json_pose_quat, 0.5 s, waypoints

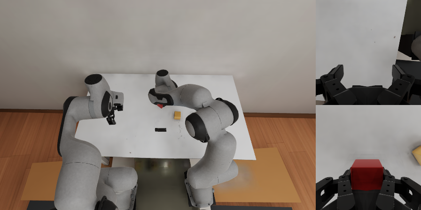R 537 -39 75, -3 0 -100, -71 -71 2, 44. L 327 248 300, 0 -3 -100, -100 -2 0, 85. Camera -119 29 1133, 52 -3 -85, -6 -100 0
{"right": {"position": [0.537, -0.039, 0.075], "rotation": [0.005, 0.924, -0.382, -0.013], "gripper": 0.044}, "left": {"position": [0.327, 0.248, 0.300], "rotation": [0.010, 0.714, -0.700, 0.013], "gripper": 0.085}}

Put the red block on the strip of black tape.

{"right": {"position": [0.389, -0.025, 0.066], "rotation": [0.001, 0.919, -0.395, -0.001], "gripper": 0.003}}
